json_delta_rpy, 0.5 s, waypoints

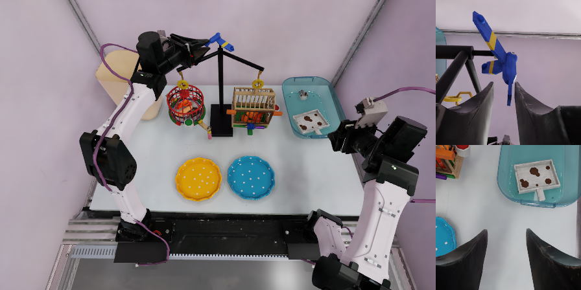R 253 -348 286, 90 14 -42, 15 -99 0, 42. L 514 72 424, 78 -63 -1, 1 -1 100, 22. Camera -123 9 849, 51 3 -86, 1 -100 -3

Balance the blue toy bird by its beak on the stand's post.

{"right": {"position": {"x": 0.1, "y": -0.1, "z": 0.2}, "rotation": {"roll": 0.0, "pitch": 0.0, "yaw": -0.1}, "grip": 0.50}, "left": {"position": {"x": 0.4, "y": -1.7, "z": 5.4}, "rotation": {"roll": -0.6, "pitch": -1.5, "yaw": -0.2}, "grip": 0.29}}
